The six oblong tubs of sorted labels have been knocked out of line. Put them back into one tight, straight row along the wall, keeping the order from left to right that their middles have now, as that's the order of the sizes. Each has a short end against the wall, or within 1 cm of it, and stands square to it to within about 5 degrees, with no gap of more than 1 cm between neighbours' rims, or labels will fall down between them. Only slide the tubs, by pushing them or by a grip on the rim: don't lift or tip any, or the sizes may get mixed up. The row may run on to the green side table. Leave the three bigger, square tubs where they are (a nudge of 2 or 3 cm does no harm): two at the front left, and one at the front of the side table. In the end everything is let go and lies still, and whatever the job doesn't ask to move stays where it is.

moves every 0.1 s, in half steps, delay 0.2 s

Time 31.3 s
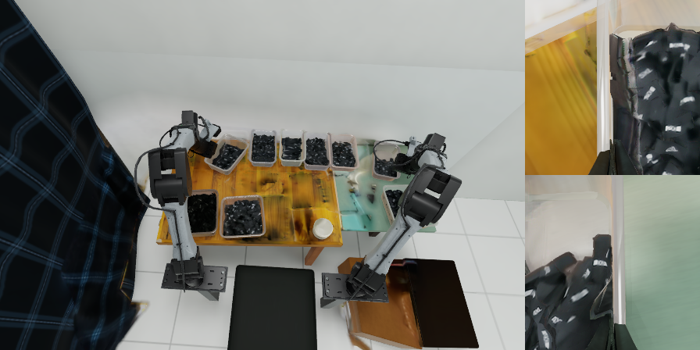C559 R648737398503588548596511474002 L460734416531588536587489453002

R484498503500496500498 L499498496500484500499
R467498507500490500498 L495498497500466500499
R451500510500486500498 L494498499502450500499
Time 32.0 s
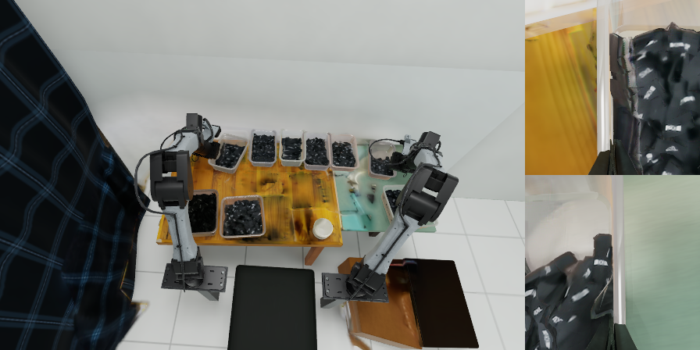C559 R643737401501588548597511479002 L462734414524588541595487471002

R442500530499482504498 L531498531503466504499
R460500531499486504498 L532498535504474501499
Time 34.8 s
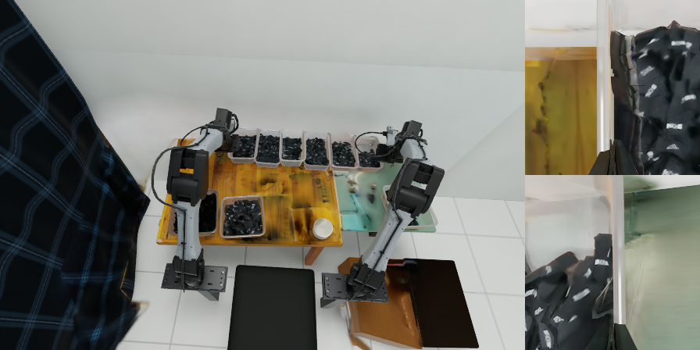C559 R631737411495588546599510491005 L478734422511589545599490496005

R521496493 L494500501
R527496492500506498500 L490500502
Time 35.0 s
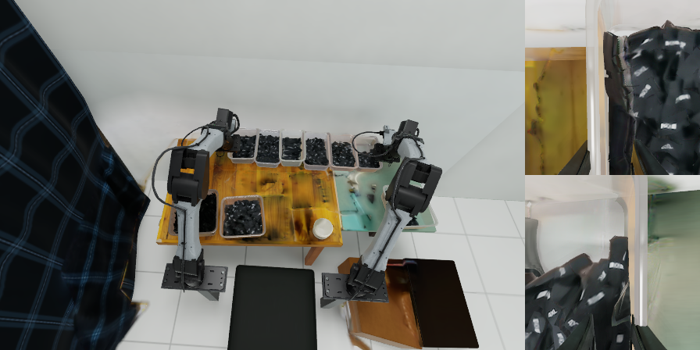C559 R628737412493588546599511493025 L479734422511589545599490495025

R523496492 L490500502
R521476495 L490478500
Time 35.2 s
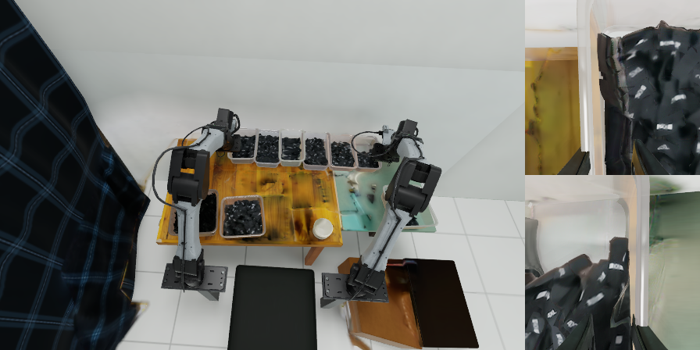C559 R628737412493588546599511494025 L479734422512589545599490495025

R521456493 L490458500
R522414476499502494500 L483414482501500504500
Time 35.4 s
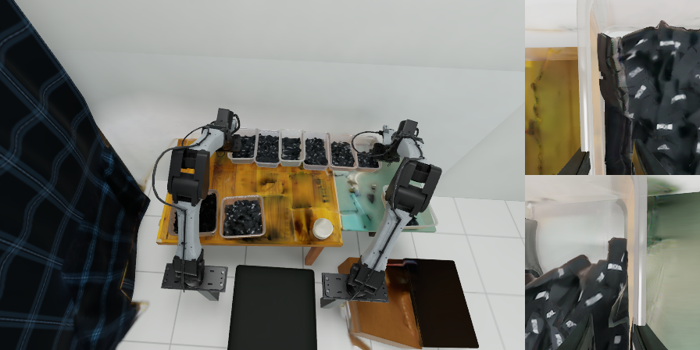C559 R629737412493588546599511493025 L479734422512589545599490495025

R520382458499500492500 L474378462500500510500
R521364420498500486540 L461360421498500514540
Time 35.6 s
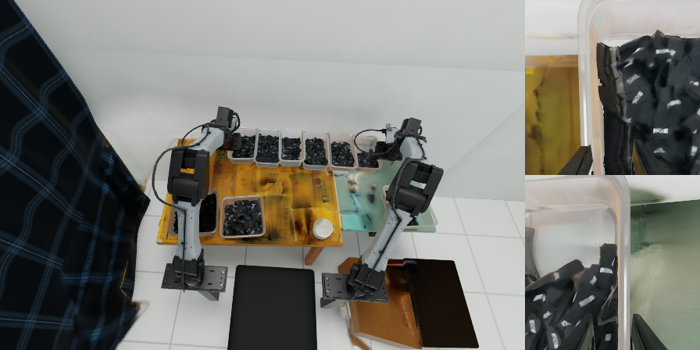C559 R631734412494588547599511492025 L479732423512588546599489495025

R527342392501498480540 L451340395503500520540
R525362393502496477540 L452368392505502519540
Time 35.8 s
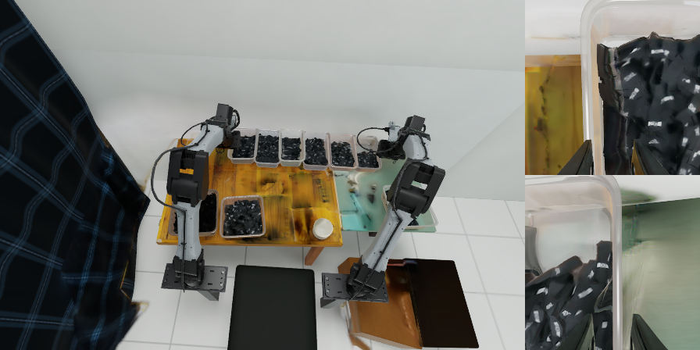C559 R632730410494589546599511491034 L478727421511589545599490495035

R518412398499496480526 L455422396499502518525
R506472426492494487516 L465480423490502516515
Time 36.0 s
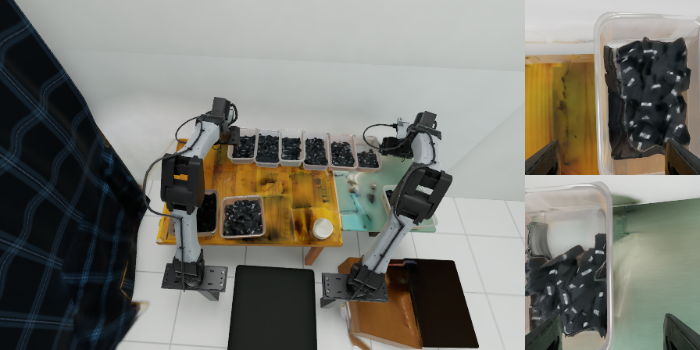C559 R634717404497587549599508491069 L476713417509587549600493495070

R498506450487494492500 L475512445486502512500
R499506468489496492500 L479510461489502510500
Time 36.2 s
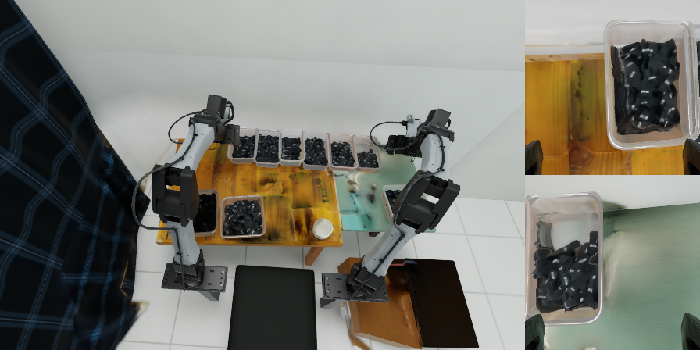C559 R636709399501586551599505491087 L474705411507585552600495495088

R500500474492496491500 L482504466493502509500
R502500475493498493500 L483502468493502509500
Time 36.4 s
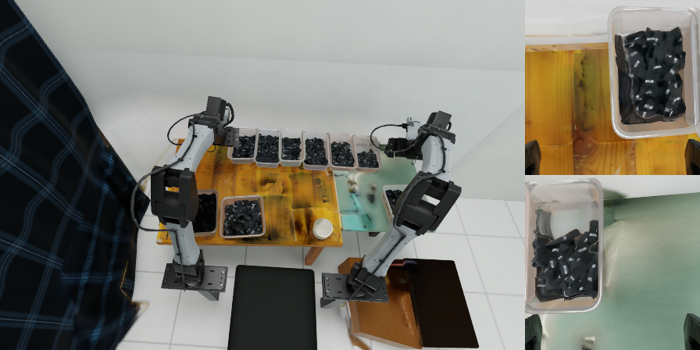C559 R636709397500587549600505492089 L473706409506587550600497495089

R500498476495498493500 L483500470493500507500
R500496478495498493500 L486492476497500505500
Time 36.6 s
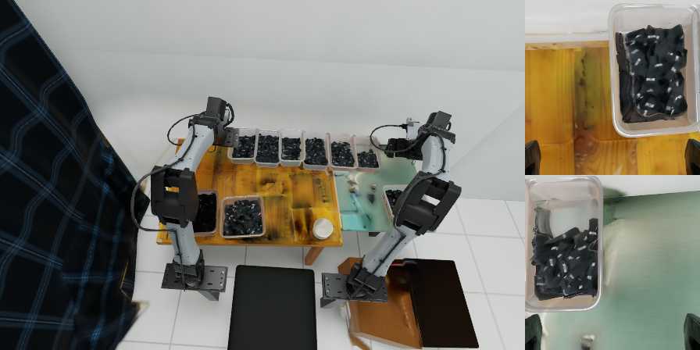C559 R636710396500587549600504492089 L473707409505587549600497495089

R499490484499498494500 L489488484
R501482494 L492488491
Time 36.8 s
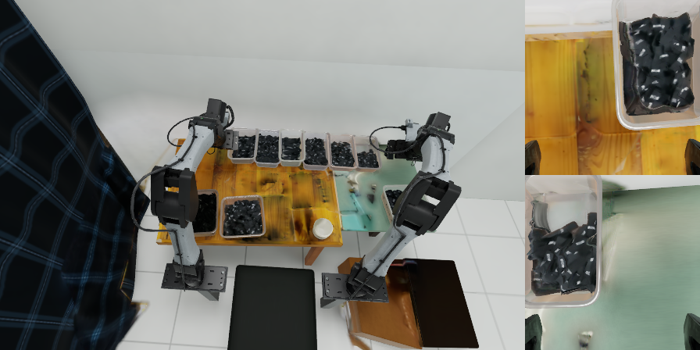C559 R636711395501588547600503492089 L472708407504588547600499494089

R502486498 L496494499
R502494500
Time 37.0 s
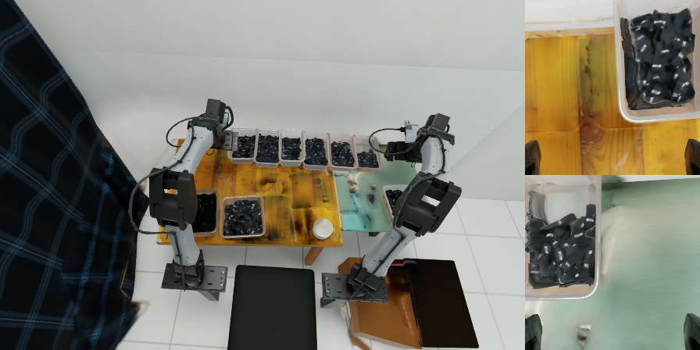C559 R636711394502589546600501493089 L472707405503588547600500494089

L498504502
R500506502 L500504502
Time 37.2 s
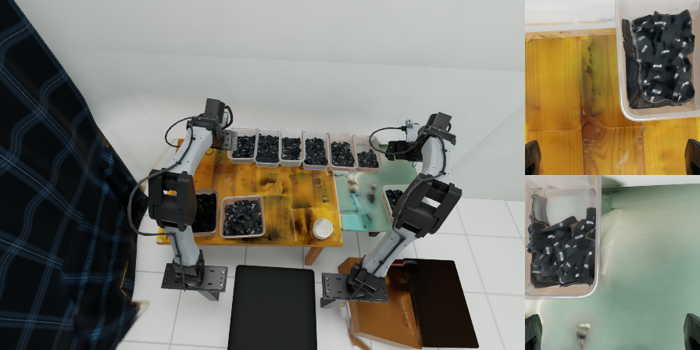C559 R636709393503588547600500493089 L471706405503588547600500494089

R502504502 L500504502
R502502502 L502504502
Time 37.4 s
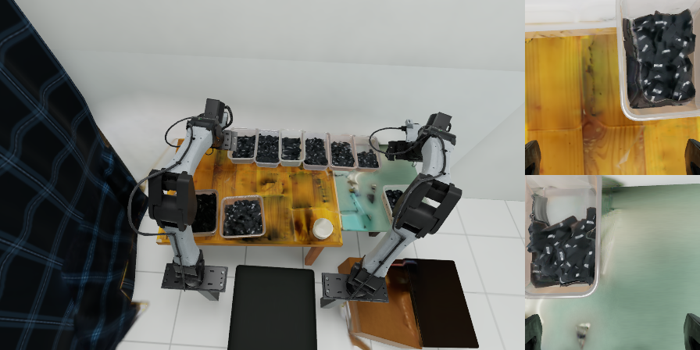C559 R636709393503588547600500493089 L471706405503588547600500494089

L502504502
L502504502
R501502504 L502504502
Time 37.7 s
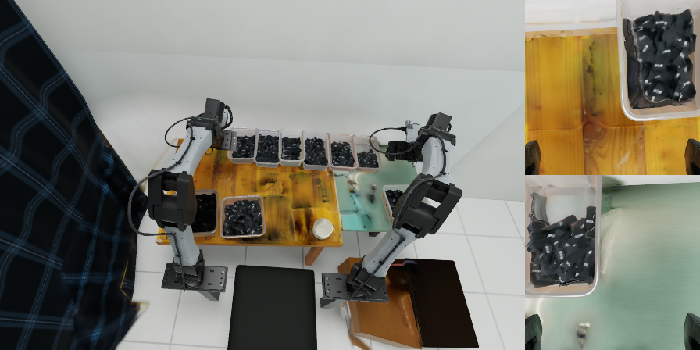C559 R636709393503588547600500493089 L471706405503588547600500494089

R501502504
R501502504
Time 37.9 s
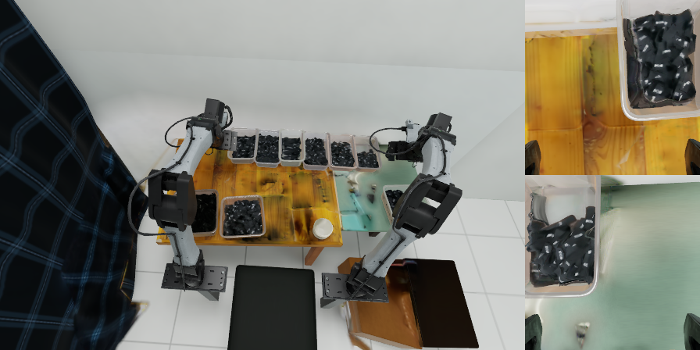C559 R636709393503588547600500493089 L471706405503588547600500494089

hold
hold
